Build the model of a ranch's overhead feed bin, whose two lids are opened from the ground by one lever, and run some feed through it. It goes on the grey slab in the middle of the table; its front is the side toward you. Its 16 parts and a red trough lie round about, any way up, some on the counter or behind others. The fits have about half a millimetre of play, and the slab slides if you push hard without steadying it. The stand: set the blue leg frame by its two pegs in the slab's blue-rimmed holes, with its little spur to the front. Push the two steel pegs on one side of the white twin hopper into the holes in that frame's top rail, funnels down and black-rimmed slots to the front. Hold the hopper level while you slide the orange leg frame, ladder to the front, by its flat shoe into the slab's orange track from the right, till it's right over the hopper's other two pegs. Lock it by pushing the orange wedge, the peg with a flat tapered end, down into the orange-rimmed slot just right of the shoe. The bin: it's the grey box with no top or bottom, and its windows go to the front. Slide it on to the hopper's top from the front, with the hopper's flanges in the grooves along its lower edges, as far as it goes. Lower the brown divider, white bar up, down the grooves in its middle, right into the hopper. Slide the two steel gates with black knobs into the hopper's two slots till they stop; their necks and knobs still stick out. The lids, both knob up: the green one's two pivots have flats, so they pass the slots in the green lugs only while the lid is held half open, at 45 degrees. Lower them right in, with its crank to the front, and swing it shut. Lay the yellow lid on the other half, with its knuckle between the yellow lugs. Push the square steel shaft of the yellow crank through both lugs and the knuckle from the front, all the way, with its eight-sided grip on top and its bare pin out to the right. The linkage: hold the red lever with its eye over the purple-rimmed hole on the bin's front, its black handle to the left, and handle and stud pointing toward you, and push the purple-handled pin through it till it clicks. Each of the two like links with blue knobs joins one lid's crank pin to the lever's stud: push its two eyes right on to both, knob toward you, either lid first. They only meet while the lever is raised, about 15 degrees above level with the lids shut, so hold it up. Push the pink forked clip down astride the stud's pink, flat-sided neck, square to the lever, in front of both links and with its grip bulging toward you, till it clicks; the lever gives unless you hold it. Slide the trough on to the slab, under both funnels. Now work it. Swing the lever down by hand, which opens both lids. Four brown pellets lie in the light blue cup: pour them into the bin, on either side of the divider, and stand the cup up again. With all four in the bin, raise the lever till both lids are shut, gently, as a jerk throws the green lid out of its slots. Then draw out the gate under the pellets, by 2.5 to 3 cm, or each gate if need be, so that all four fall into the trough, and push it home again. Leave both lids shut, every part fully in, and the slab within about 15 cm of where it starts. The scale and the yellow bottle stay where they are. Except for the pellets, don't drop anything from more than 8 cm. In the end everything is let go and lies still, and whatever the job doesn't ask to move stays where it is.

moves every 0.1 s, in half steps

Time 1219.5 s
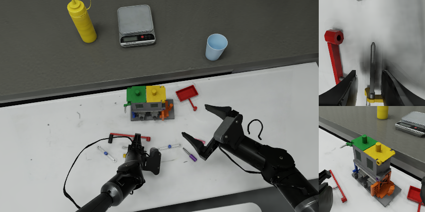C568 R525643297427536558563500578099 L479698285493589546487545412025

L494508499
L492506499
L494506499
L492506499
L494506497
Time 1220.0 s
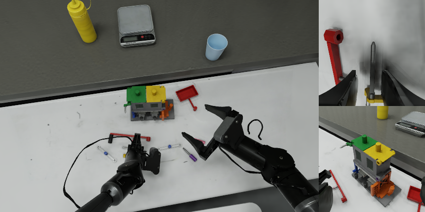C568 R525643297427536558563500578099 L479698285492589546488545411025

L494504499
L496504497
hold
hold
hold
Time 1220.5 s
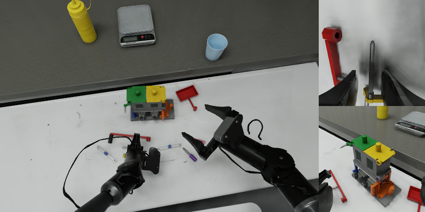C568 R525643297427536558563500578099 L478699285492589545489544411025

L500500500500500500475
L500500500500500500475
L500500500500500500489
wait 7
L500490500
L500480500
